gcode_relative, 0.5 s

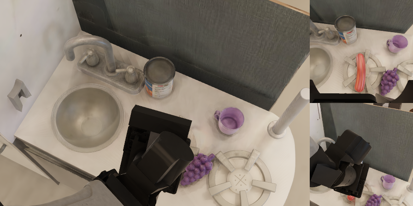R 243 -40 107, 65 13 -75, 18 -98 -1, 54. Camera 76 -126 883, 33 17 -93, 46 -89 0

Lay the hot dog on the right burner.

G91 G1 X38.7 Y7.8 Z-18.6 A0.1 B0.2 C-0.2 S53.3
